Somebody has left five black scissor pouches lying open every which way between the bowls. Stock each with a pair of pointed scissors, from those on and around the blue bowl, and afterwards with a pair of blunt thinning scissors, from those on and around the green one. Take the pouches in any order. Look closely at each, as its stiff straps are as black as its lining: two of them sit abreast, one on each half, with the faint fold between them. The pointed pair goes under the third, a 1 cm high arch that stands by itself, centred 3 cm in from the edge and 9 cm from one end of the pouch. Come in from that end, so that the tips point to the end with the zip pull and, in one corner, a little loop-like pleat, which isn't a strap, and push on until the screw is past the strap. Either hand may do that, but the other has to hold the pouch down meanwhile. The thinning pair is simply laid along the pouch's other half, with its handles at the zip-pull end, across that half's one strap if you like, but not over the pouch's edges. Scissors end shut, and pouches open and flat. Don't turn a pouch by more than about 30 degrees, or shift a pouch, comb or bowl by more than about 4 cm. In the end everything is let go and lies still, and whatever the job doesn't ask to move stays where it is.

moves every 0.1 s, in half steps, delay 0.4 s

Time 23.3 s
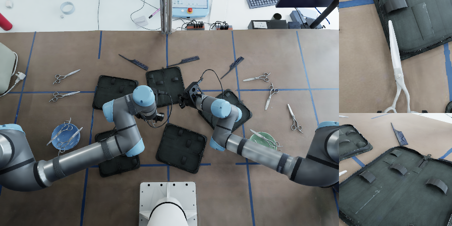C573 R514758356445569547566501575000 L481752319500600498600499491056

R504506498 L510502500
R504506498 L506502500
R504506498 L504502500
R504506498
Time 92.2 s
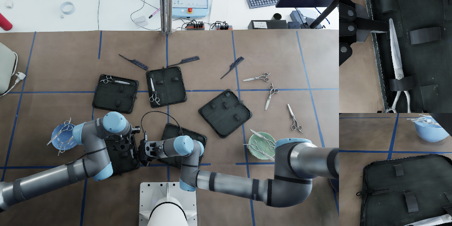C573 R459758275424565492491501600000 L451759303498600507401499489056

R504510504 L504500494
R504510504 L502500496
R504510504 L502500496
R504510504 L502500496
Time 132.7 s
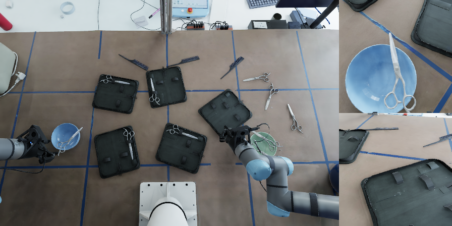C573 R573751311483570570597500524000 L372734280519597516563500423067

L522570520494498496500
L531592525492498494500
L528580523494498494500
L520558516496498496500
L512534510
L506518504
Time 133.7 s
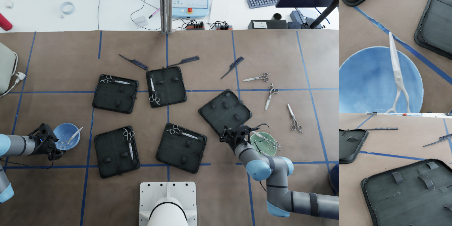C573 R573751311483570570597500524000 L375745283521597513564496423067

hold
hold
hold
R498506500 L498500500500500500481
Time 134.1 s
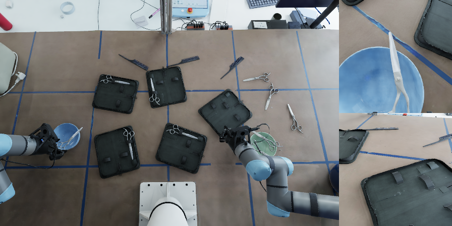C573 R573751311483570570597500524000 L376746283522597513564496424067

R498514498500498500500 L498500500500500500481
R498522498 L498500500500500500481
R496528496
R496530496 L498500500500500500492
R496530496 L498500500500500500492
R496524498500498500500 L500500500500500500492
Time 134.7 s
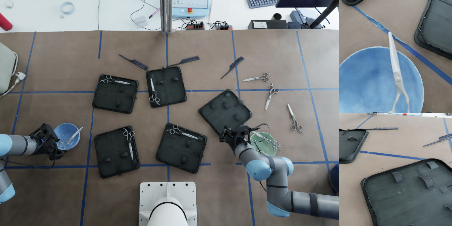C573 R573752311483570570597500524000 L376746283522597513564496424056

R496522498 L500494500
R496520498 L500490500
R498516498 L500484500
R498512498 L502482500
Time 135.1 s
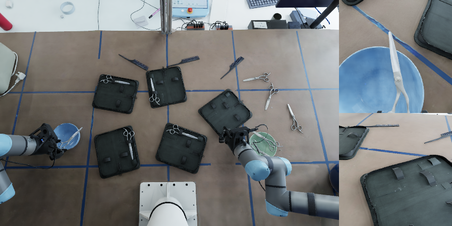C573 R573755311482570570597500525000 L376746283522597513564496423056

R498508498 L502482500
R498506498 L502482500
R498504498 L502484500
R498504500 L502486500
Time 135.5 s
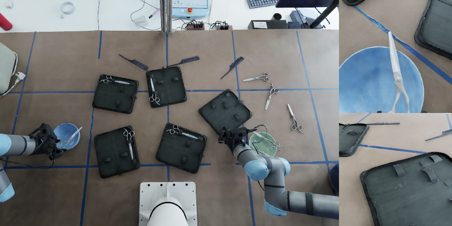C573 R572757311482570569597500525000 L375745283522597513564496424056

L502486500
L502488500
L502488500
L502488500
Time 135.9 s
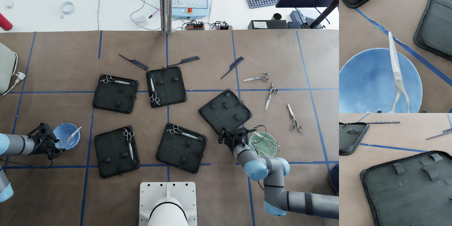C573 R572758311482570569597500526000 L375743283522597513564496424056

R500500500 L502490500
L502490500
L502490500
L502490500
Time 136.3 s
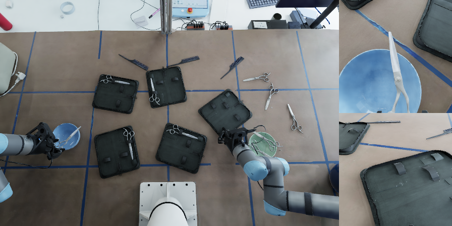C573 R572758311482570569597500526000 L375742283522597513564496424056

R500502500 L502490500
L502490500
L502492500
R500504500500500502500 L502494500
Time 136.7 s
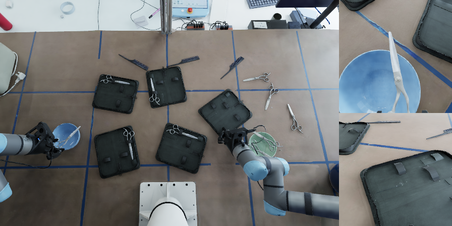C573 R572758311482570569597500526000 L375740283522597513564496424056

R500504500498502504500 L502496500
R500504500
R500504500
R500504500
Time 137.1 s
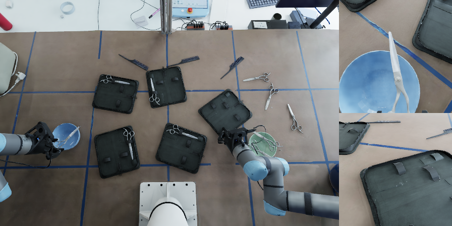C573 R572758311482570569597500526000 L375740283522597513564496424056

R502504498
R502504498
R502504498
R502504498
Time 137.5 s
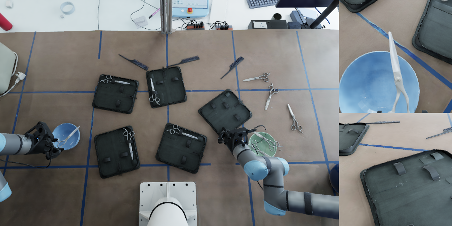C573 R572758311481569569597502525000 L376739283522597513564496424056

R502504498
R502504498
R502504498
R502504498
R502504498
R502504498
R502504498
R502504498 L512502506
R502504498 L546506519500502500490
R502504498 L599512540500504502490
R502504498 L659512561500506502490
R502504498 L720504578500508502490
R502504498 L766488583500510502490
R502504498 L717484566500508502490
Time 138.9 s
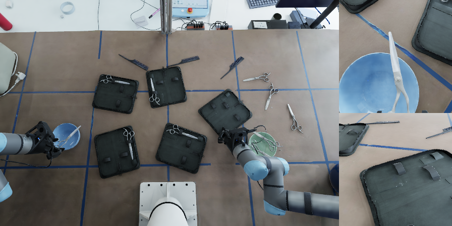C573 R572759311481569569597502525000 L377739284522597513564496423056

R502504498 L735468559500508502490
R502504498 L743450549502510502490
R502504498 L693454536502508502490
R502504498 L703440530502508502490
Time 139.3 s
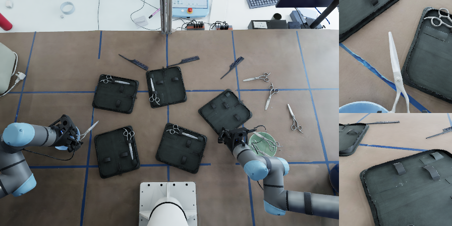C573 R572759311481569569597502525000 L404740294521597512562497421056

R502504498 L692432522502508502490
R502504498 L680428516500506502490
R502504498 L646436509
R502504498 L600452504
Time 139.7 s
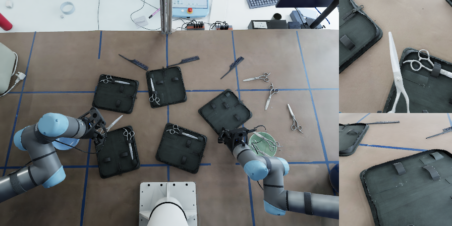C573 R572759311481569569597502525000 L430736299520597512559498419056

R502504498 L560470501
R502504498 L530482499
R502504498 L516492500
R502504498 L508494500
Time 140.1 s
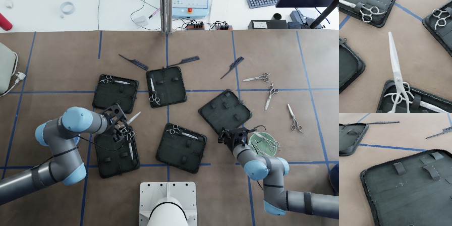C573 R572759311481569569597502525000 L448729301520597512557498418056

R502504498 L504496500
R502504498
R502504498
R502504498
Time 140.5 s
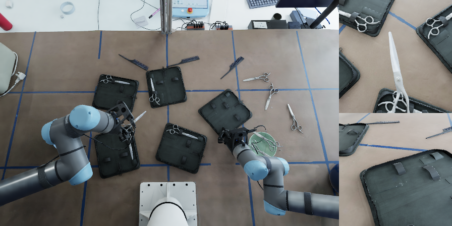C573 R572759311481569569597502525000 L453726301520597511557498418056

R502504498
R502504498
R502504498
R502504498
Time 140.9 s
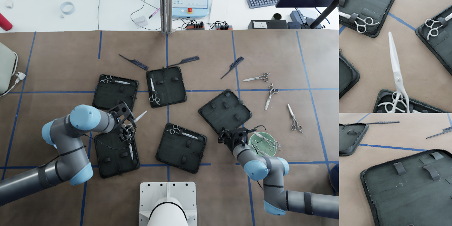C573 R572759311481569569597502525000 L454726301520597512557498418056

R502504498
R502504498 L506506504
R502504498 L526522513500502500490
R502504498 L557544527
R502504498 L595568540500506500490
R502504498 L635588553502506500490
R502504498 L673602563502508502490
R502504498 L707608568502508502490
R502504498 L733604567500510502490
R502504498 L685576550500508502490
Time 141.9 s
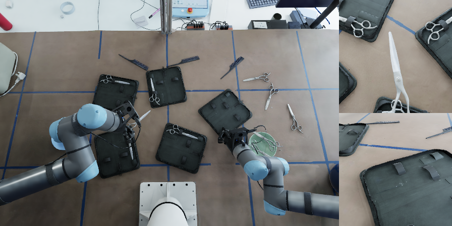C573 R572758311481569569597502525000 L459730304520597511556498417056

R502504498 L695566544500508502490
R502504498 L701556538500508502490
R502504498 L715548536500508502490
R502504498 L717538530500508502490
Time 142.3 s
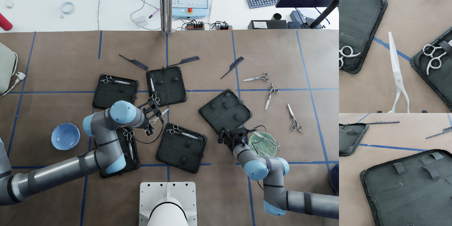C573 R572758311481569569597502525000 L482743312520597511553499415056

R502504498 L702526522500506500490
R502504498 L672514515500506500490
R502504498 L630506509
R502504498 L584502504
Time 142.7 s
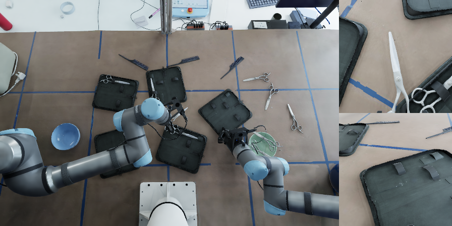C573 R572758311481569569597502525000 L509751317519598511550500413056

R502504498 L550500503
R502504498 L526500501
R502504498 L514500500
R502504498 L508498500
